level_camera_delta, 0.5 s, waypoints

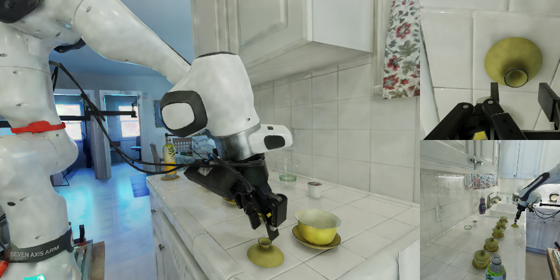R 99 220 396, 25 96 14, -51 1 86, 46. Camera 280, 0 9 100, 100 5 0

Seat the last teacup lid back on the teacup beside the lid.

R503529500500500500501
